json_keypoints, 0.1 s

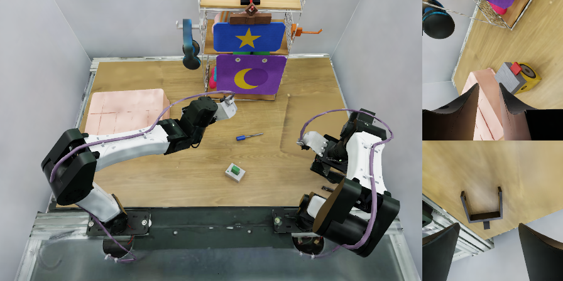R 147 -410 91, 14 1 -99, 86 -50 11, 81. L 343 41 181, 89 -17 -43, -45 -46 -76, 26. Camera -167 -19 861, 49 2 -87, -1 -100 -2
{"right": {"points": [130.8, -411.9, 209.8, 103.5, -385.0, 85.3, 190.7, -435.6, 96.5]}, "left": {"points": [236.4, 61.3, 231.8, 332.6, 30.3, 163.1, 353.5, 51.4, 198.4]}}

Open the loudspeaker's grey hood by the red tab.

{"right": {"points": [128.0, -438.7, 193.0, 81.2, -415.7, 73.6, 172.1, -461.0, 72.5]}, "left": {"points": [219.3, 33.6, 195.0, 322.0, 19.8, 130.3, 338.8, 35.9, 169.4]}}
